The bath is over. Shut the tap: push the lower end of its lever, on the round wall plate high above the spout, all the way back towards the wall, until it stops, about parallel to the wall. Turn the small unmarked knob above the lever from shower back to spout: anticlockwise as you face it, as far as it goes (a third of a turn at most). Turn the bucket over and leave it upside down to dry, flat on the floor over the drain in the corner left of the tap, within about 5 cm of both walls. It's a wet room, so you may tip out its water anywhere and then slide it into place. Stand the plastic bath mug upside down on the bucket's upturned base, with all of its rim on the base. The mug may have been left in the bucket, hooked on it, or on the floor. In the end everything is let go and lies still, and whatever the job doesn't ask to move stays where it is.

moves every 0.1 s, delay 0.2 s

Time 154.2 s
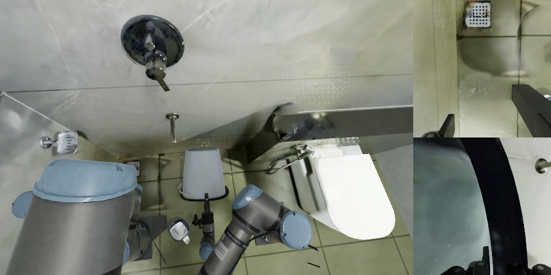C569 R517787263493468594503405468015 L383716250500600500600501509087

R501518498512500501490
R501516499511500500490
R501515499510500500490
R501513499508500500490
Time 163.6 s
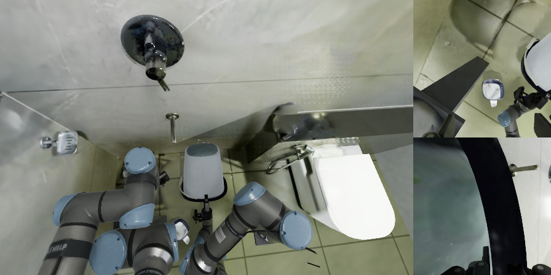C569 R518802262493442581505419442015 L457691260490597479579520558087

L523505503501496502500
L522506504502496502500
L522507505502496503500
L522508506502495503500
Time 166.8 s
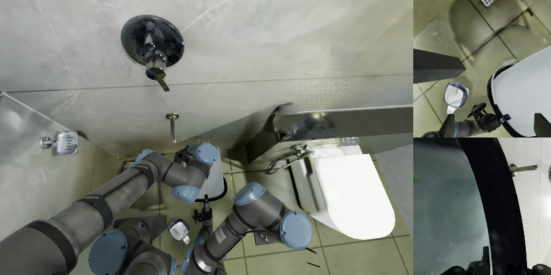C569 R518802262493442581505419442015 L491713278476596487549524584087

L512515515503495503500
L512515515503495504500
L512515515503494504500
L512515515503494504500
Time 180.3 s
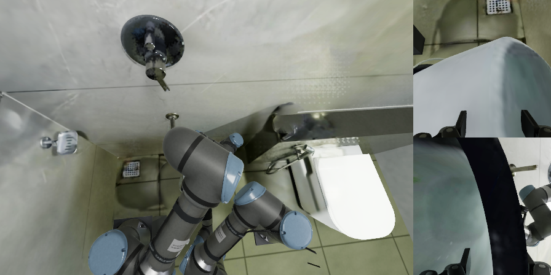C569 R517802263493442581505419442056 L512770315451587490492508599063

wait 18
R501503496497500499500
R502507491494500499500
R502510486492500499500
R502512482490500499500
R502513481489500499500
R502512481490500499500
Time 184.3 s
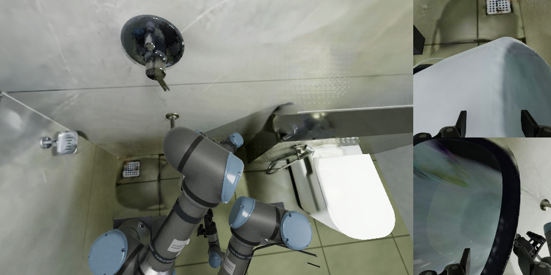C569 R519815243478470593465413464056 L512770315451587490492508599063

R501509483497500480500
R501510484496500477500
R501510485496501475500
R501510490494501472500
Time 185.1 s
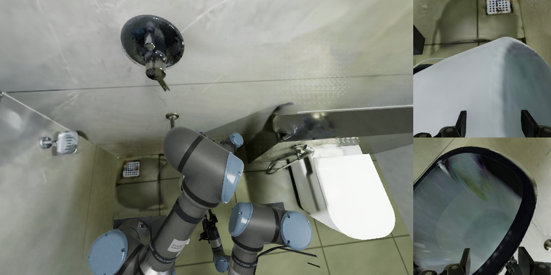C569 R519820236471489595433432472056 L512770315451587490492508599063

R500507506489503469500
R499506507489503469500
R499506507489503470500
R499506508489503470500
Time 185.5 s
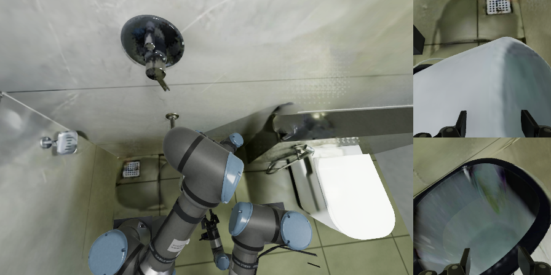C569 R520821238473505596417449480056 L512770315451587490492508599063

R499506508488503470500
R499505509489502472500
R499504510490502475500
R499503511492502478500
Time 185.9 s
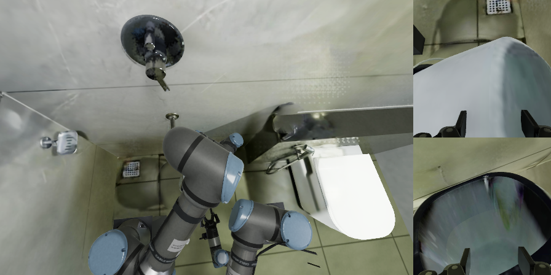C569 R520823240479521596406470486056 L512770315451587490492508599063

R499502510494501483500
R499501510495501487500
R499500509496501490500
R499500509497501493500
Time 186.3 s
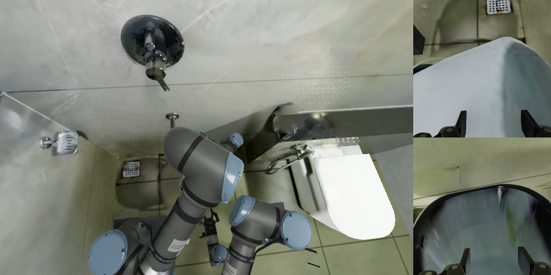C569 R520824242485530594402485489056 L512770315451587490492508599063

R499500508498501494500
R499500508498500495500
R499500507498500495500
R499500507498500496500
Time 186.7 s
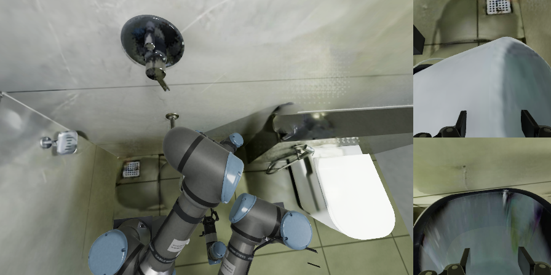C569 R519824244488533593401491491056 L512770315451587490492508599063

R499500506499500496500
R500500505499500497500
R500500505
R500499504499500497500
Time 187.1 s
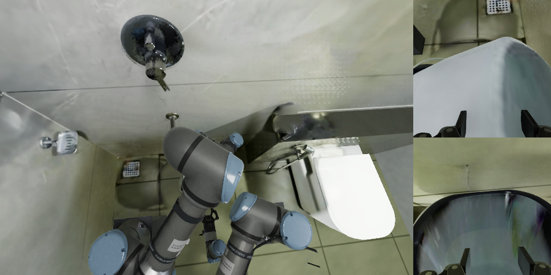C569 R519824246489535593401495491056 L512770315451587490492508599063

R499499504
R499499505
R499500504499500497500
R499500504
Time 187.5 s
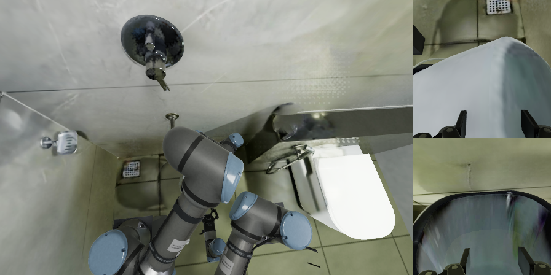C569 R519824247490536593400497491056 L512770315451587490492508599063

R499500504499500497500
R499500504
R499499504499500497500
R500499504
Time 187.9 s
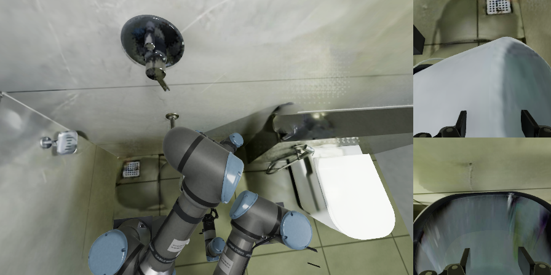C569 R519824248491537593400499491056 L512770315451587490492508599063

R500499503
R500499502
hold
hold
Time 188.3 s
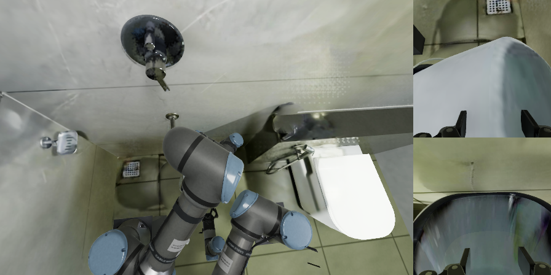C569 R519824248492538592400500491056 L512770315451587490492508599063

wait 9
L501498494502500500500
L502497489504500500500
L502497484505500500500
L503497482506500500500
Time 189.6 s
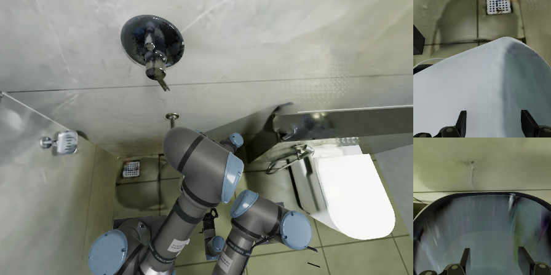C569 R519824249492538592400501491056 L512770315451587490492507599063

L503497481506500500500
L503497482506500500500
L503497483506500500500
L503497485505500500500
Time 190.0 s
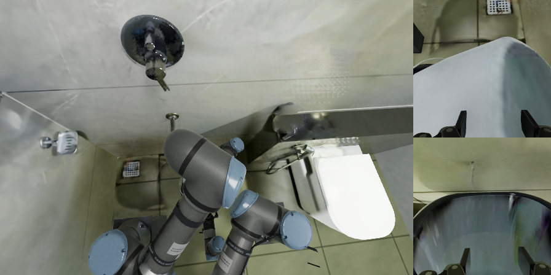C569 R519824249492538592400501491056 L513770310451587494492502600063

L503497486505500501500
L503497488504501501500
L503497489504501500500
L502497490504501500500
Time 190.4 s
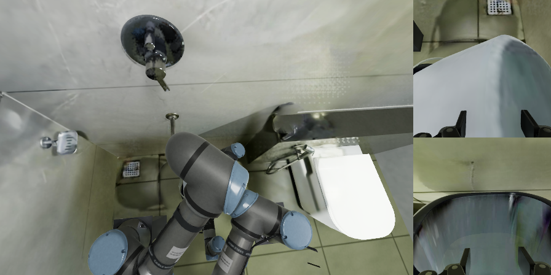C569 R519824249492538592400501491056 L513770306451587497492498600063

L502498491504500500500
L502498493503500500500
L502498494
L502498494502500500500
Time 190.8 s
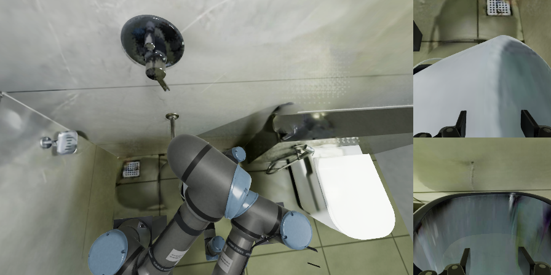C569 R519824249492538592400501491056 L513769304450587500492496600063

L502498495
L502498495502500500500
L502498496
L502498496502500500500
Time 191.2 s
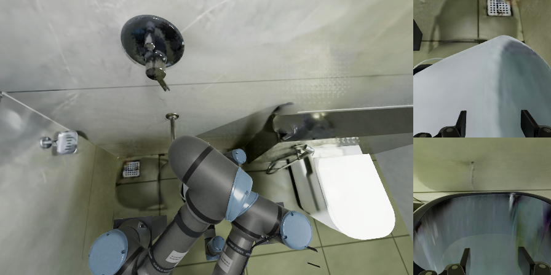C569 R519824249492538592400501491056 L513769302450587501492494600063

L502498496
L502498497502501500500
L502498497
L502498497502501500500
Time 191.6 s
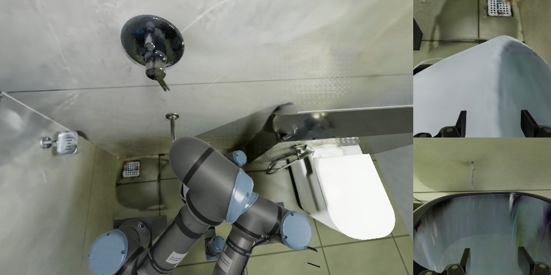C569 R519824249492538592400501491056 L513770301450587502492493599063

L502498497
L501498497502500500500
L501498497
L501498497
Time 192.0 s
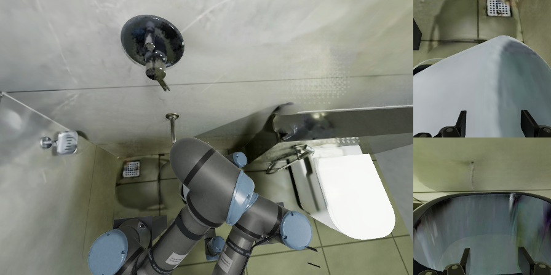C569 R519824249492538592400501491056 L514770300450586503492492599063

L502498497502500500500
L502498498
L502498499
L502498500
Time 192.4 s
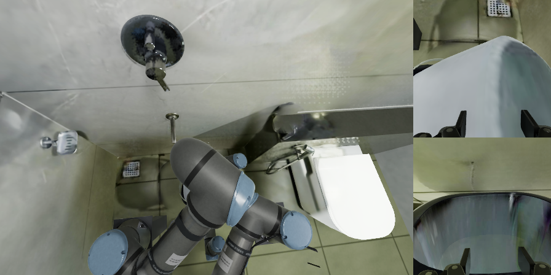C569 R519824249492538592400501491056 L513770299450586504492491599063

L501498500
L501498500
hold
L501499500500500499524
L501499501500500500524
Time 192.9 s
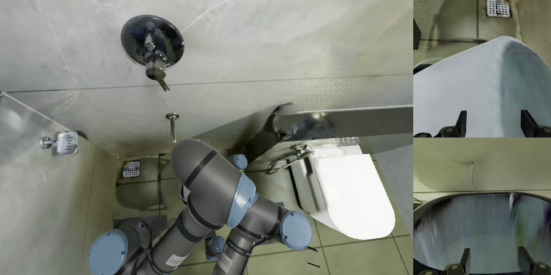C569 R519824249492538592400501491056 L514769299450586505492490599063

L501499501500500500524
L500500501500500500524
L500500500500500500515
hold
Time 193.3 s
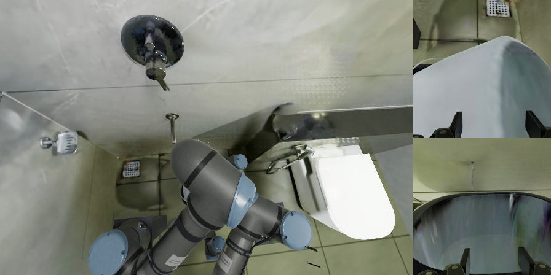C569 R519824249492538592400501491056 L514769299450586505492490599086

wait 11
L501494502
L502488504
L503483505
L504479506
L504478507
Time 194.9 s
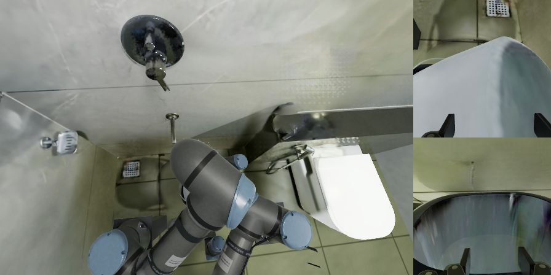C569 R519824249492538592400501491056 L514767299450586505492490599087

L504477507
L503481506
L503481506
L503481506
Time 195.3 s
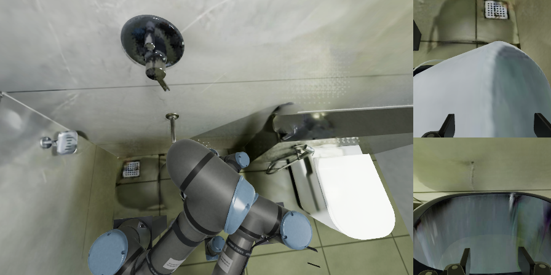C569 R519824249492538592400501491056 L515762301450586505492490599087

L504479506
L504478506
L504477507
L504476507
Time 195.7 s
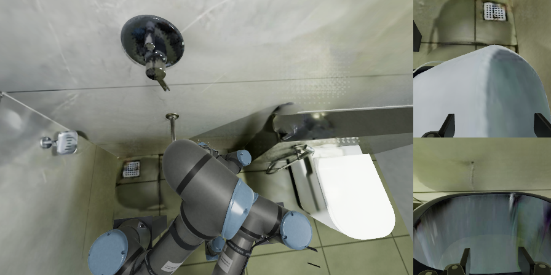C569 R519824249492538592400501491056 L516758302450586505492490599087

L503481506
L502486504
L501492503
L500496502
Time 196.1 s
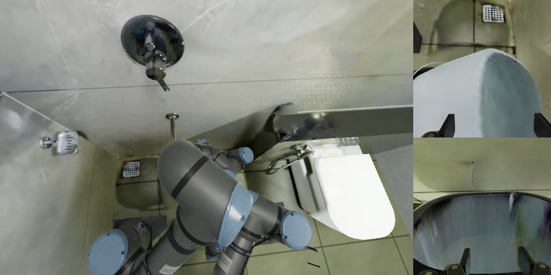C569 R519824249492538592400501491056 L517753303450586505492490599087

L500498501
hold
hold
hold
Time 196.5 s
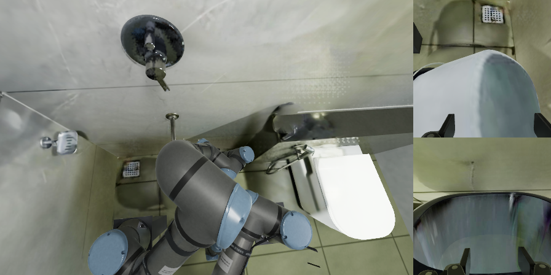C569 R519824249492538592400501491056 L517751304450586505492490599087

R500506497
R501511493
R501516490
R501519488
R501518488
R501519488
R501520488
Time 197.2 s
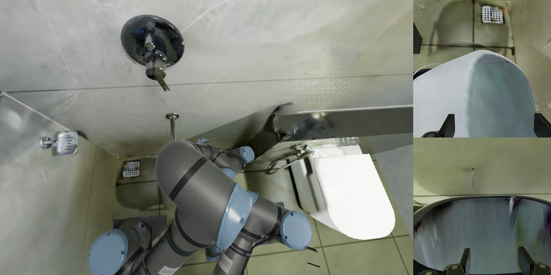C569 R519828246492538592400501491056 L517751304450586505492490599087

R501521488
R501522488
R501520488
R501521489
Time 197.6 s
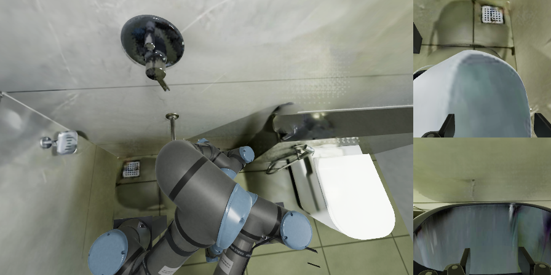C569 R520832244492538592400501491056 L517751304450586505492490599087

R501521489
R501522490
R501523490
R501521491
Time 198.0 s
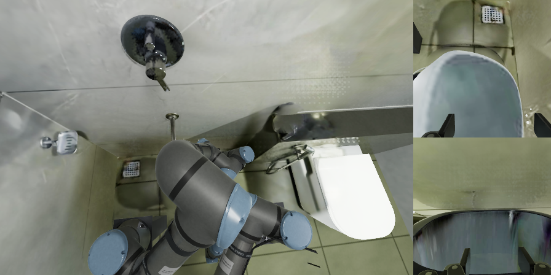C569 R520837241492538592400501491056 L517751304450586505492490599087

R501521491498500500500
R501522491496500500500
R501523491495500500500
R500524490494500499500
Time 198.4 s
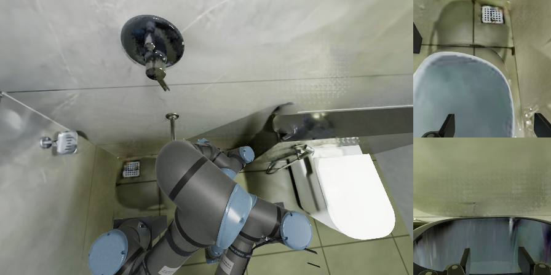C569 R520842239492538592400500491056 L517751304450586505492490599087

R500522491494500499500
R500522491492500499500
R500522492490500499500
R501523492488501499500
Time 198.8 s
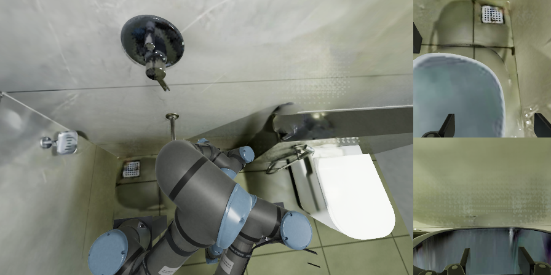C569 R520848237492543590400501491056 L517751304450586505492490599087

R501523492486501499500
R501524492484501498500
R501518494487500499500
R501519494486500499500
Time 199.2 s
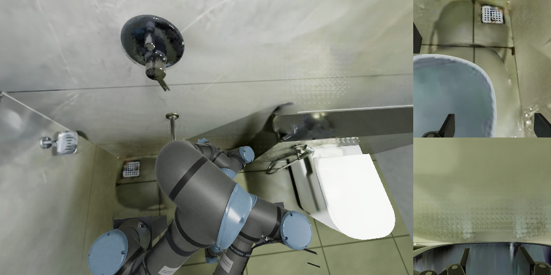C569 R520853235493552585400500492056 L517751304450586505492490599087

R501519494484500498500
R501515495487500499500
R501512493483500498500
R501509491478500498500
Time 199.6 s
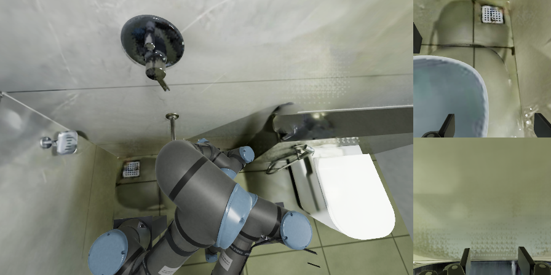C569 R521858233494562578400500492056 L517751304450586505492490599087

R501505486475500497500
R502502482473500497500
R501500482477500498500
R501497481483500499500
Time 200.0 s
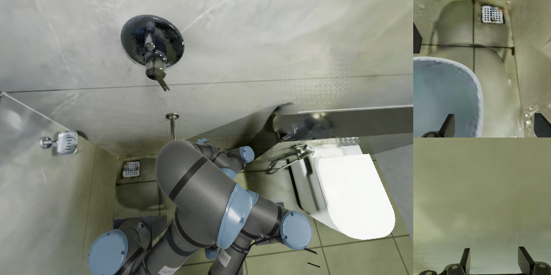C569 R521860231495575566400501492056 L517751304450586505492490599087

R500494481490500499500
R500493482494500500500
R500492483
R500493484
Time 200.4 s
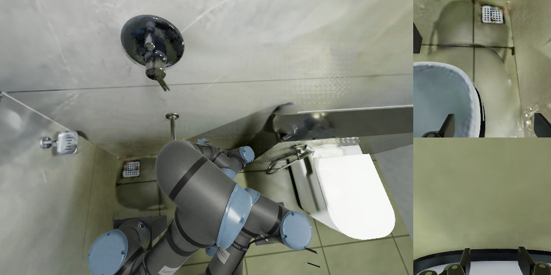C569 R521859227496583555400501492056 L517751304450586505492490599087

R500493485
R500494486
R500494488
R500495489
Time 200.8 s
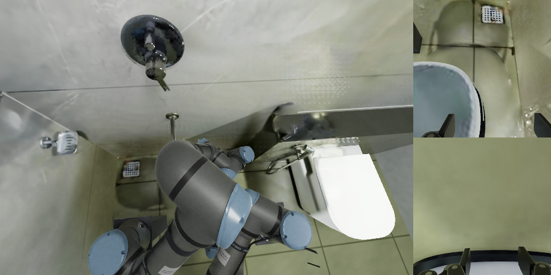C569 R522858224496584554400500492056 L517751304450586505492490599087

R500495490
R500495490
R500496491
R500496491
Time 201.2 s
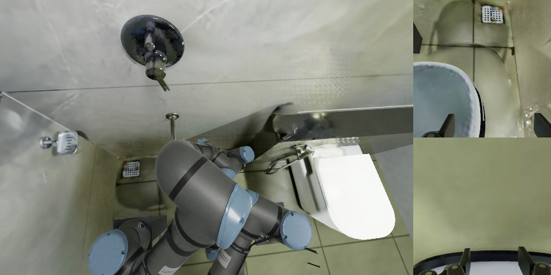C569 R522857222496584554400500492056 L517751304450586505492490599087

R500497492
R499497493
R499497493
R499497494
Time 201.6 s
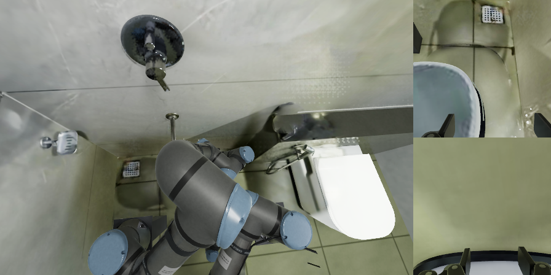C569 R522856220496584554400500492056 L517751304450586505492490599087

R499497494
R500498494
R500498494
R500498494
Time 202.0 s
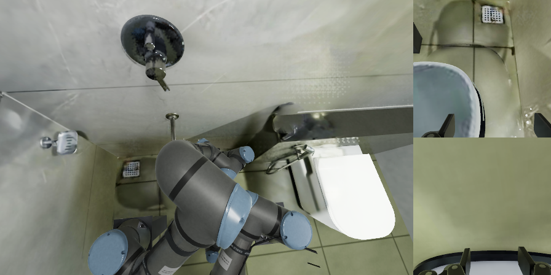C569 R522855220496584554400500492056 L517751304450586505492490599087

R500498494
R499497494
R499497494
R499497494
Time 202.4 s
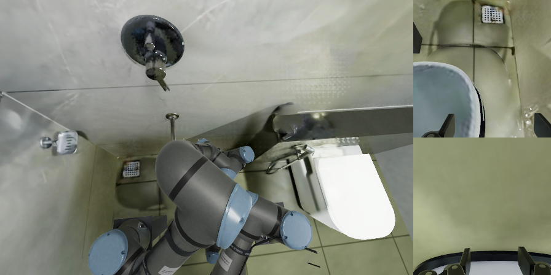C569 R522855219496584554400500492056 L517751304450586505492490599087

R499498495
R499499496
R499499497
R499500497
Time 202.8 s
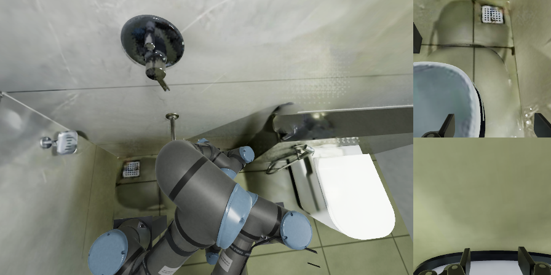C569 R522854218496584554400500492056 L517751304450586505492490599087

R500500497
R500500498
R500500498
R499500498
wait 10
L504503497500500498500
L508506494499501496500
L513509490499501495500
L516511488499501494500
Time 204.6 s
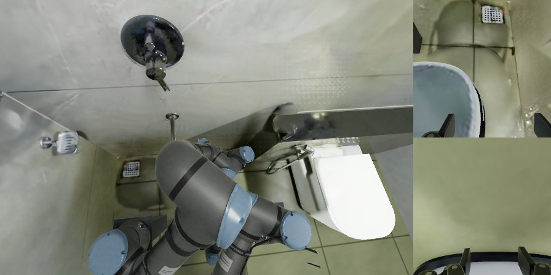C569 R522854217496584554400500492056 L518752303450587505492490599087

L517512487499501494500
L518512486499501493500
L518512486499501493500
L514510489499501494500
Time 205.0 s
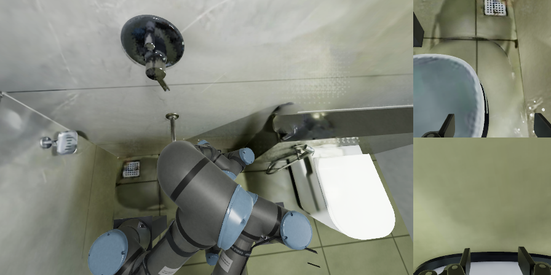C569 R522854217496584554400500492056 L521754301455589504492491599087

L514510488499501495500
L514510488499501495500
L516511487499502494500
L517512486499502494500
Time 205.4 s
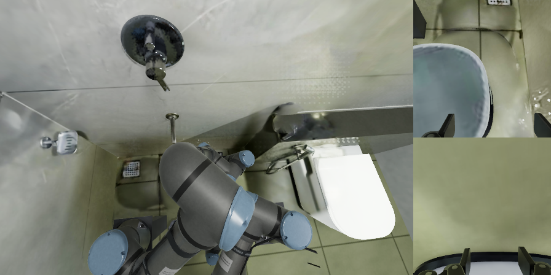C569 R522854217496584554400500492056 L525757298459591504493493599087

L517512486499502494500
L518513485499502494500
L518513485498502493500
L514510488499501495500
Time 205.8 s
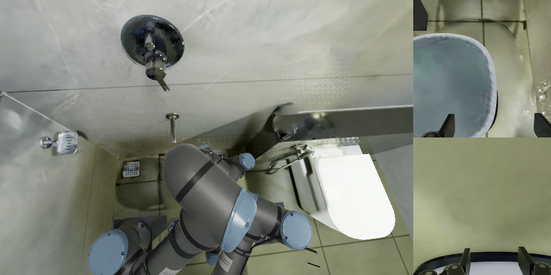C569 R522854217496584554400500492056 L528759295464593504494494600087

L514510488498502495500
L514510488498502495500
L515511486498503495500
L516512485498503495500
